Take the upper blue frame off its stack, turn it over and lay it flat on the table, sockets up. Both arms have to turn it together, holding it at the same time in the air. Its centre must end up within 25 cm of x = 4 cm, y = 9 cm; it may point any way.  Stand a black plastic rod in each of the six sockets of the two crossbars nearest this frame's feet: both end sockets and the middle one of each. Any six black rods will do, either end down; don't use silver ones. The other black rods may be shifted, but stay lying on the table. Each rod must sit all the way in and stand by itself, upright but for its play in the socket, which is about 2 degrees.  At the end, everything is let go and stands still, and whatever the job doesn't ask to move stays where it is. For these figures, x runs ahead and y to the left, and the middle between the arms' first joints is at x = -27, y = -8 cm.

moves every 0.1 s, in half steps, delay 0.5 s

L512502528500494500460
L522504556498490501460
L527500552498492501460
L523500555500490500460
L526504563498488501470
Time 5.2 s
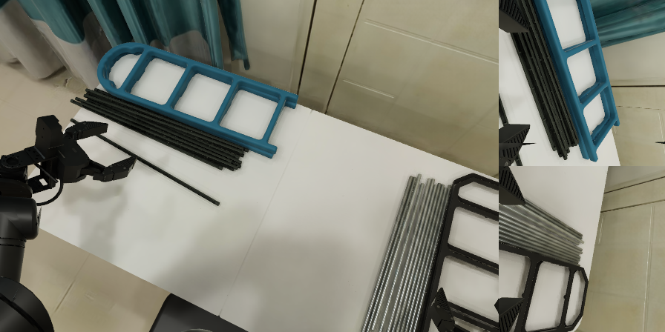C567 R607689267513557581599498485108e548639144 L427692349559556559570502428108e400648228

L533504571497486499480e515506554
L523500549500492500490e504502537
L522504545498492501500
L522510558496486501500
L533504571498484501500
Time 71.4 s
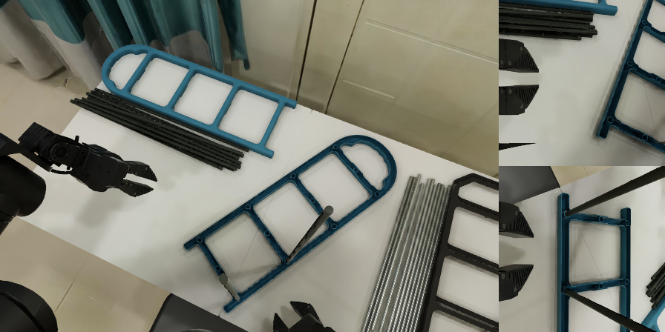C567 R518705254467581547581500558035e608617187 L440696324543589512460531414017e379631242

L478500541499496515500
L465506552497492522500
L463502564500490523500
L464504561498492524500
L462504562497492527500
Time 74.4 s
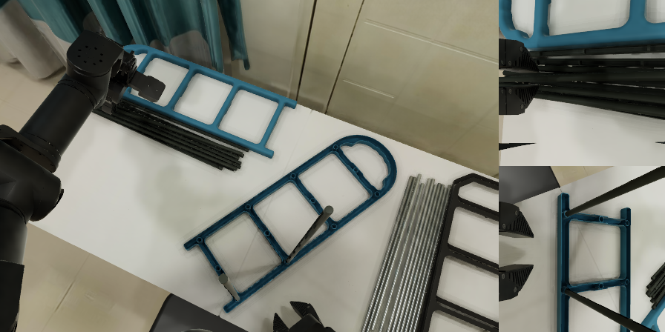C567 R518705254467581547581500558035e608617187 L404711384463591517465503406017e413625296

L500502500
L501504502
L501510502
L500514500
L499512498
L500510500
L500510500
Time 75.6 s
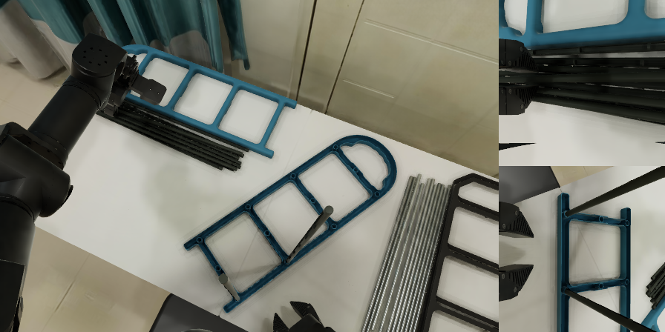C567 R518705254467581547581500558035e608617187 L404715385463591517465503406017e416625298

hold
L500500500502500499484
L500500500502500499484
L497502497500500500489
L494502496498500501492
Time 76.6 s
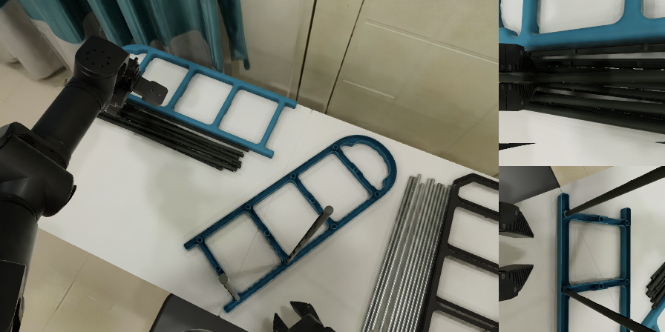C567 R518705254467581547581500558035e608617187 L405716385464591518465504406009e417625298

L494502496
L494502496
L494502496
L494502496
L494502496
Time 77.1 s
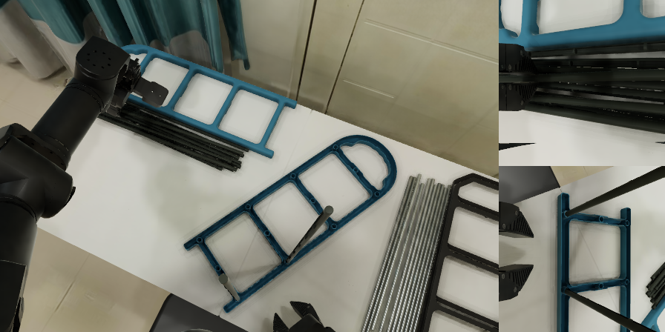C567 R518705254467581547581500558035e608617187 L405716385463591519464505407009e417625298

L495502498
hold
hold
hold
hold
hold
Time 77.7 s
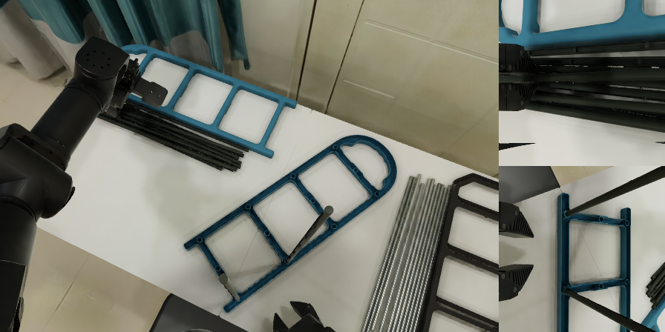C567 R518705254467581547581500558035e608617187 L405716385463591518465504407009e417625298

hold
L508474493496500495492
L514448487494500489492
L541426477496498476492
L567426460495498466492
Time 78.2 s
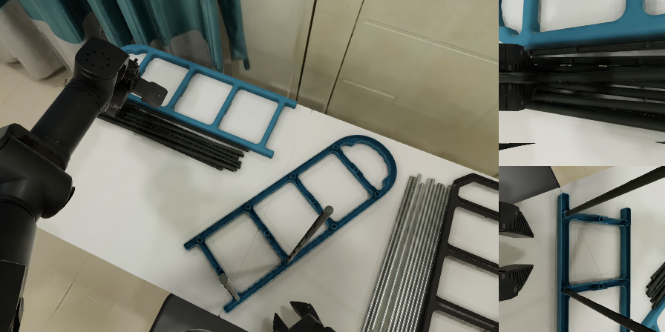C567 R518705254467581547581500558035e608617187 L404716385463591518465504406009e416625297

L577432454496496463492
L577438452496494463492
L567450456496494465492
L555458462498494469492
L544466468498494475492
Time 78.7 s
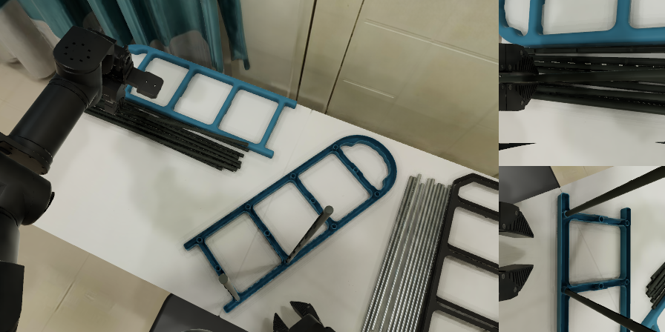C567 R518705254467581547581500558035e608617187 L410706379474596512467503406009e408625294

L545466465500494475492e465498472
L549466460498496471492e462496469
L539470465498498477492
L541472465498498475492
L549470458498498471492
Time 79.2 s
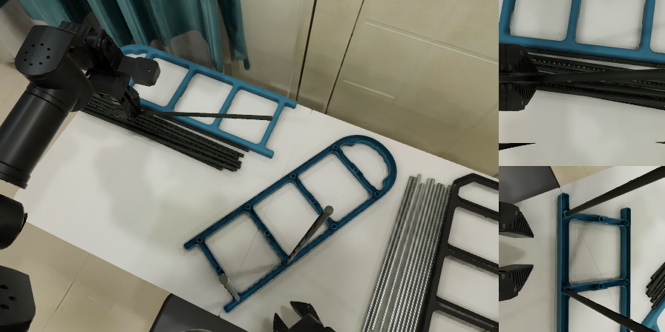C567 R518705254467581547581500558035e608617187 L427693368503600507474508404009e398628285

L541474460498498475492e474500467
L541476458495502474492e473496471
L539472455495504474492
L537478460496504476492
L541478458493506475492
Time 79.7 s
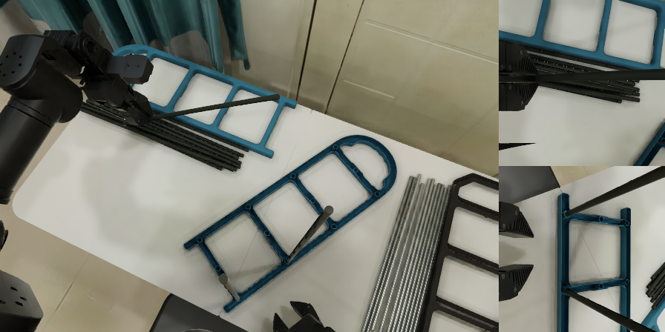C567 R518705254467581547581500558035e608617187 L439685359527596505480511403009e392629278

L548476454490508472492e493504479
L536482464492506477492e487496487
L532484465493508479492
L544480455488510472492
L533488467490508478492
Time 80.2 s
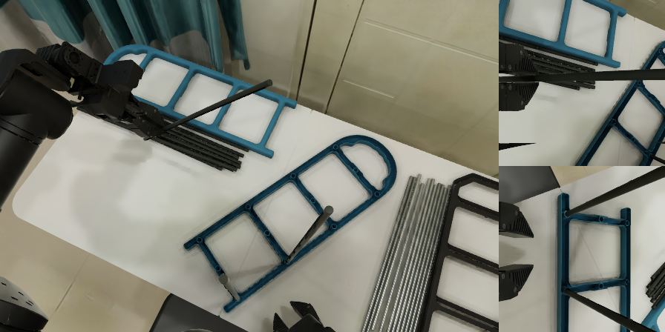C567 R518705254467581547581500558035e608617187 L449679348548588500480511403009e388631270

L534490469488508479492e500500500
L547484458484510472492e503502501
L529494473490508482492
L533494472489506481492
L548486462486508471492
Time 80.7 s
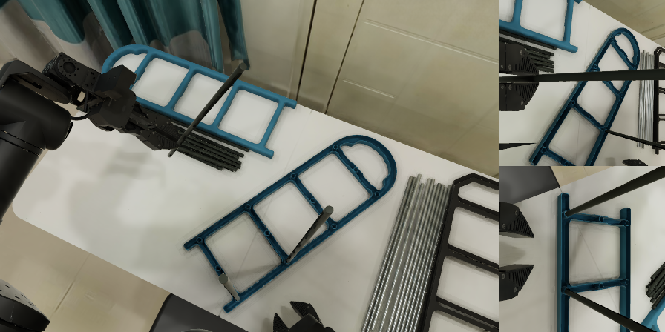C567 R518705254467581547581500558035e608617187 L460674337566574488475507403009e388634267

L559492450484506467492e516520486
L558494453488502470492e511516482
L536500464492502482492
L543500464497502492492
L553498463
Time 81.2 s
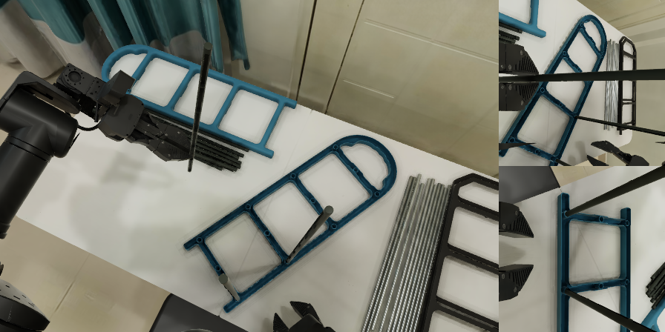C567 R518705254467581547581500558035e608617187 L469672328578557476469502405009e390636266

L562496453
L545496465
L545496465
L554498460
L563498451
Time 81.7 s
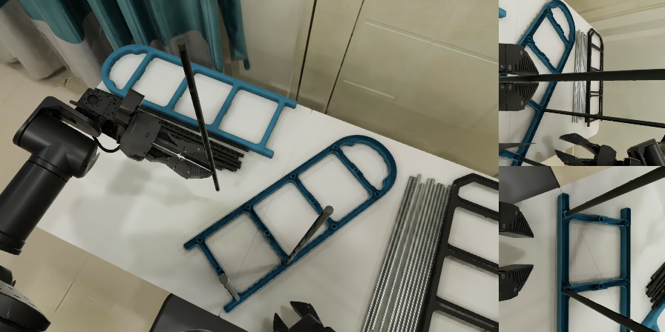C567 R518705254467581547581500558035e608617187 L481671319586541470468500405009e393640262

L539496467
L539498467
L551500463
L546500463
L538504470
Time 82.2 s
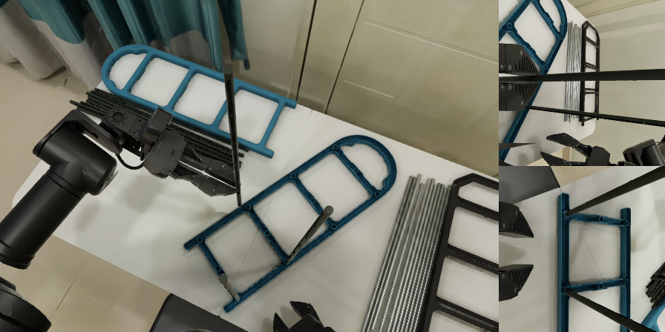C567 R518705254467581547581500558035e608617187 L494670309586541470467500405009e394642258

L536508475
L528504478
L515510488
L511518494
L508524497
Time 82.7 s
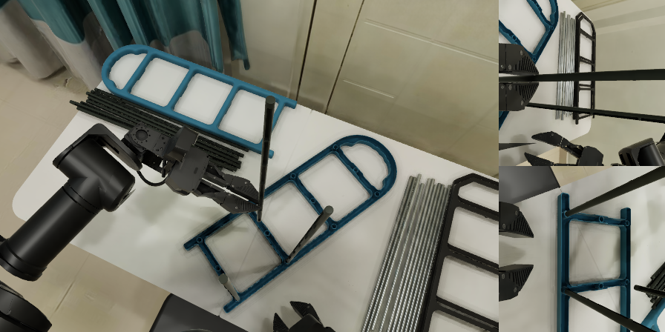C567 R518705254467581547581500558035e608617187 L504671301586541470467500406009e397645255

L504520499
L503514501
L503512501
L503510501
L505510502
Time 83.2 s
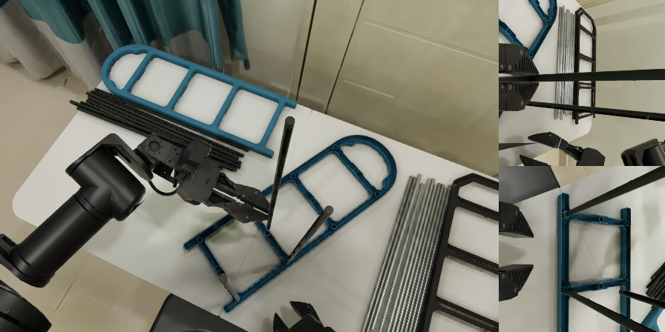C567 R518705254467581547581500558035e608617187 L509675298586541470467500406009e399646254

L505510502
L505508502
L503502503
L503498503
L503496503
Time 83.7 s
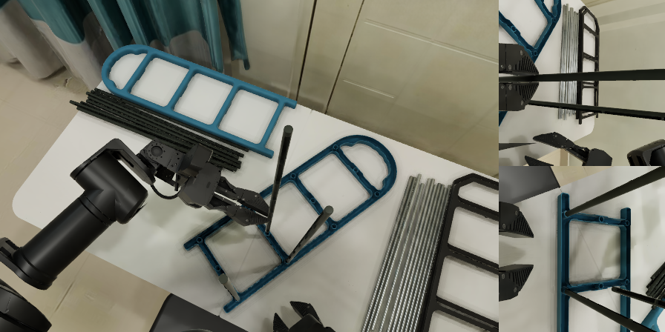C567 R518705254467581547581500558035e608617187 L508679297586541470467500406009e400647253

L503496503
L503496503
L503496501
hold
hold
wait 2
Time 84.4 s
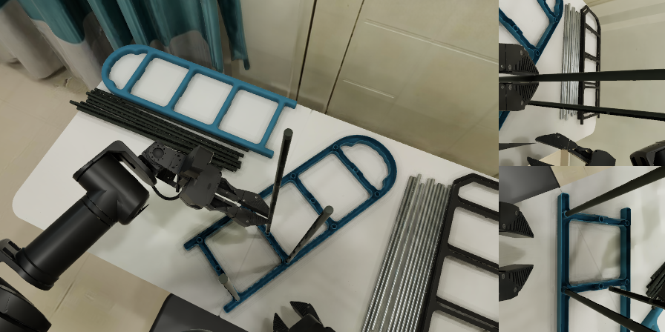C567 R518705254467581547581500558035e608617187 L509680297586541470467500406009e400647253

L500504500
L500510500
L498512501
L497512499
L497514499
L499512498
L499512498
L499514498
L500512500
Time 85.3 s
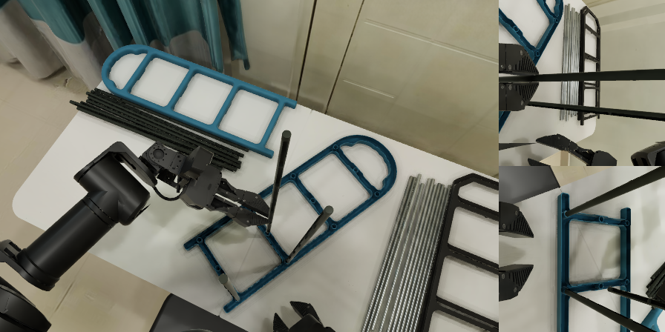C567 R518705254467581547581500558035e608617187 L509681298586541470467501406009e401648253

L500512500
L500514500
L500512500
L500510500
L500508500
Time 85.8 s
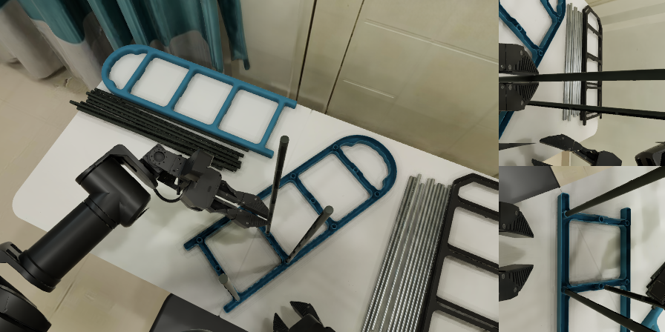C567 R518705254467581547581500558035e608617187 L508684297586541470467501406009e401648253

L500510500
L500508500
L500510500
L500510500
L500514500
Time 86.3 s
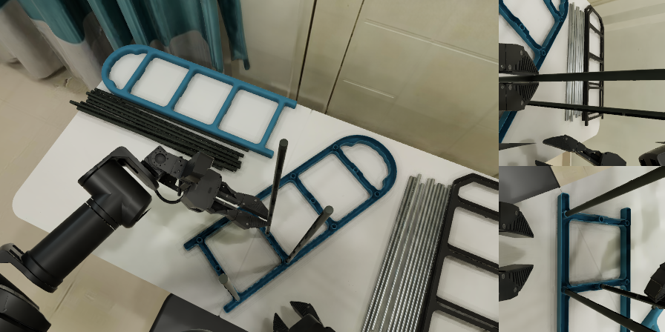C567 R518705254467581547581500558035e608617187 L508686297586541470467501406009e402648253

L500514500
L500514500
L500514500
L500516500
L500512500
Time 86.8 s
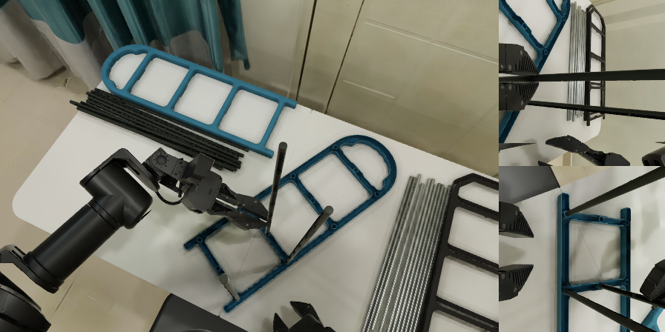C567 R518705254467581547581500558035e608617187 L508688297586541470467501406009e402649252

L500510500
L500510500
L499508498
hold
hold
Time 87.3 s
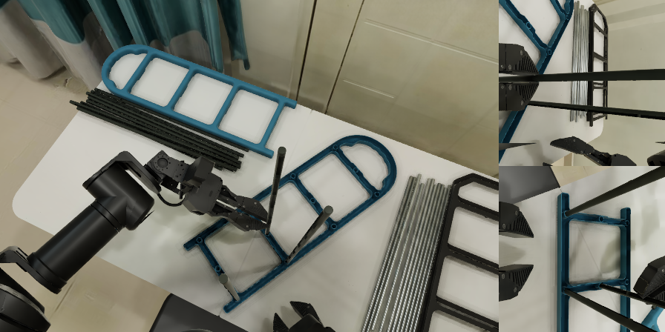C567 R518705254467581547581500558035e608617187 L508691297586541470467501406009e403649253

hold
L498502501500500500514
L496502501498500501509
L477500508498500501507
L461500516
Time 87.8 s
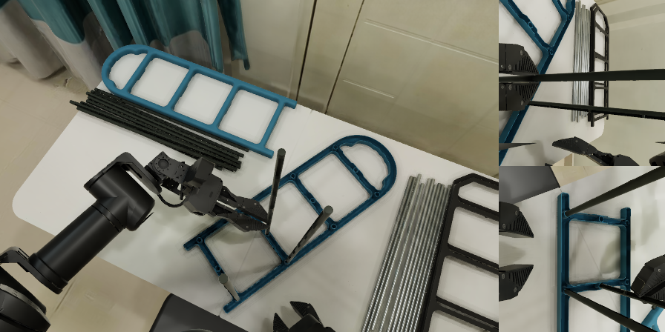C567 R518705254467581547581500558035e608617187 L508693297586541470467501406009e404649253

L442504528
L435504533
L436504535
L437504539
L437502543
L434502548
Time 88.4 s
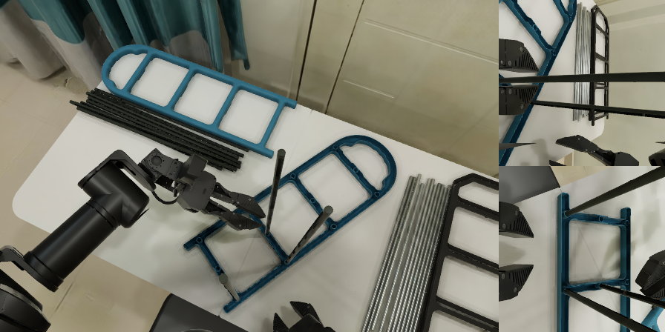C567 R518705254467581547581500558035e608617187 L504692300586540470467500406017e402648254

L456500532
L459502533506500511500
L448502539511502519500
L447498542512502521500
L448498539512504521500
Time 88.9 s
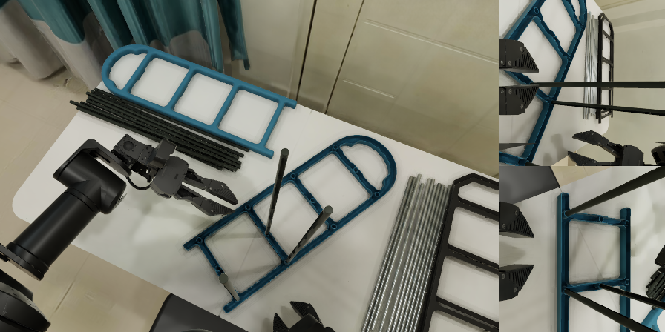C567 R518705254467581547581500558035e608617187 L490693307586540469466500406017e399646257

L445500542515506524500
L452498540515504520500
L452496540517506519500
L445500542519508523500
L454496537515506518500
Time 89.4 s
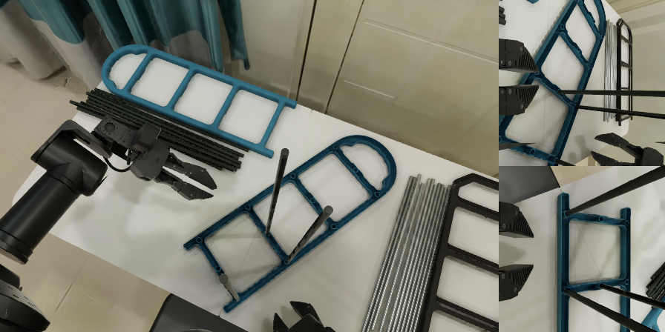C567 R518705254467581547581500558035e608617187 L476694317580553472466501406017e395641262

L455500535515506518500
L446504540518506521500
L454500539517504518500
L454500539515504518500
L447502544518504521500
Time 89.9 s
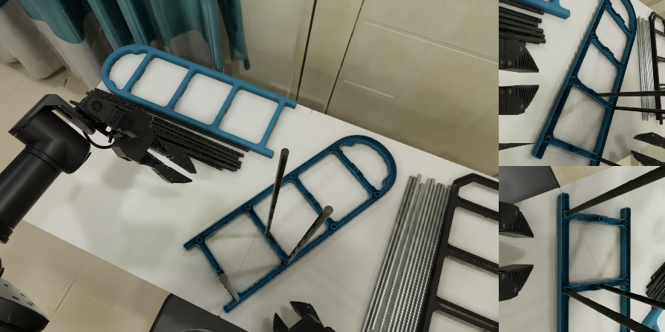C567 R518705254467581547581500558035e608617187 L465694326568569476461507408017e390635268

L452498540517502519500
L454500537514500521500
L445502544514498523500
L453500542514498521500
L451502540512496521500
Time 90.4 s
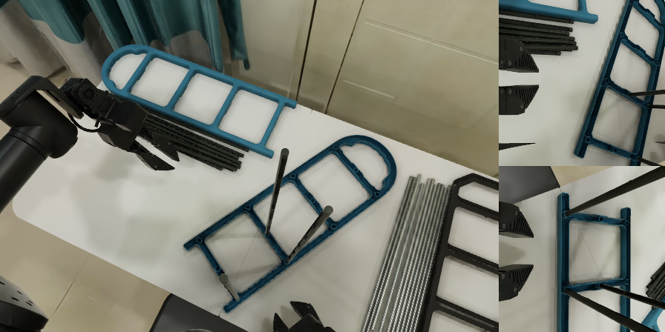C567 R518705254467581547581500558035e608617187 L452696336553584485454513412017e387629272

L447502544511494526500
L454500539510494522500
L456500538508494523500
L447502544507492527500
L456500538505492521500
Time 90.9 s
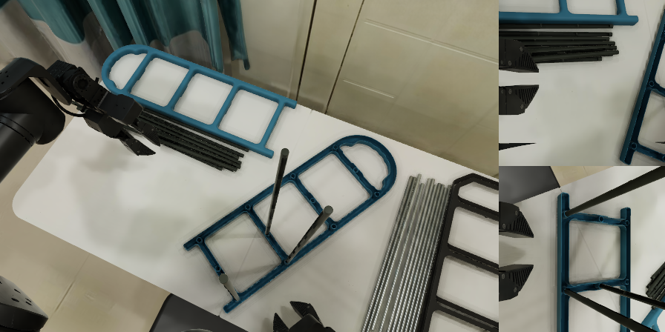C567 R518705254467581547581500558035e608617187 L439696346536593497452516414017e385624275

L456502538505492521500
L445506542503490528500
L461502533503492522500
L464504536503492522500
L449508543503492528500
